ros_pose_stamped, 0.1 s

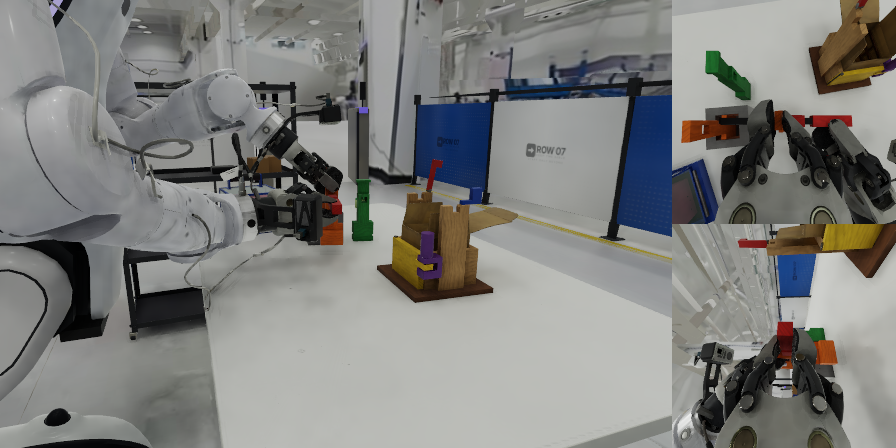R 414 -28 110, 98 17 1, 1 3 -100, 18. L 446 46 133, 72 -25 -65, -26 -96 9, 8. Camera 161 -746 267, 33 91 -24, 94 -34 0
right_pose: {position: {x: 0.4139, y: -0.0278, z: 0.1102}, orientation: {x: -0.530, y: 0.460, z: -0.449, w: 0.553}}
right_gripper: {position: 0.0177}
left_pose: {position: {x: 0.4459, y: 0.0464, z: 0.1334}, orientation: {x: 0.902, y: -0.100, z: 0.408, w: 0.095}}
left_gripper: {position: 0.0080}

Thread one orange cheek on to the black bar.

right_pose: {position: {x: 0.4163, y: -0.0215, z: 0.1101}, orientation: {x: -0.530, y: 0.460, z: -0.449, w: 0.553}}
right_gripper: {position: 0.0000}
left_pose: {position: {x: 0.4462, y: 0.0466, z: 0.1334}, orientation: {x: 0.902, y: -0.100, z: 0.408, w: 0.095}}
left_gripper: {position: 0.0000}
